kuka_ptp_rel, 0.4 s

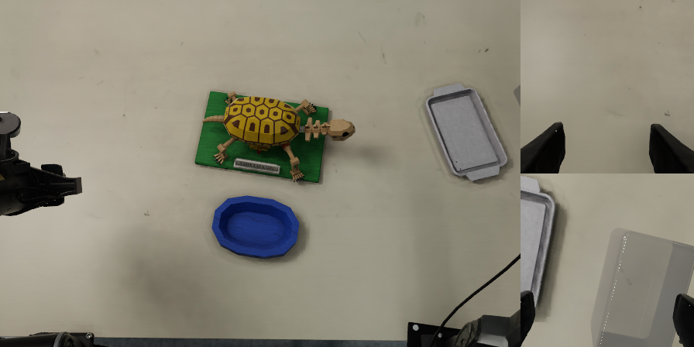R joints -29 117 -94 11 63 -61, 408 -477 124, 23 7 -97, 44 -90 4, 99. L joints 5 59 -44 -3 56 5, 229 306 195, 40 1 -92, 4 -100 1, 58. Camera 7 -7 865, 33 1 -94, 0 -100 -1

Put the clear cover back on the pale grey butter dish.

R: PTP_REL {A1 -3.73, A2 1.04, A3 -0.51, A4 0.97, A5 -0.35, A6 2.13}
R: GRIP(99.8)
L: GRIP(59.8)
